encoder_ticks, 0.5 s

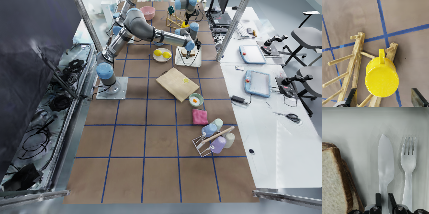R joints 107 -43 66 -114 -91 25, 695 -13 45, -1 0 -100, -14 -99 0, 14. L joints -85 -125 -79 -63 120 18, 709 435 148, 0 51 -86, -21 -84 -50, 78. Camera 423 -1126 1010, 1 49 -87, 100 0 1
3271,1556,2800,753,1014,2335,14,1075,628,1152,1332,3413,2258,78

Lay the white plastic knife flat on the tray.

3269,1566,2807,736,1014,2333,0,1075,628,1152,1332,3413,2258,78
